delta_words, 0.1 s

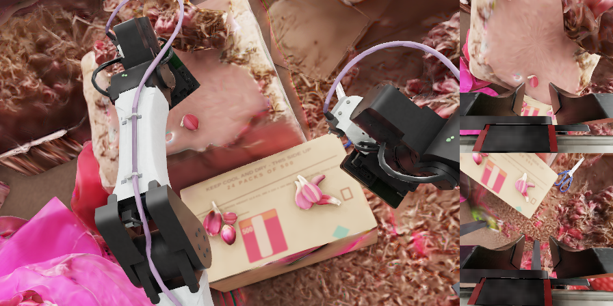R 26 733 262, -39 86 32, 63 -1 77, 57. L -353 727 470, -32 78 53, 84 -2 55, 56. Camera 1114, -28 87 40, 95 31 0

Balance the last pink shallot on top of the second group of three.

R right 0 open 1 L right 3 down 25 near 20 tipnear 7 tipright 2 open 1
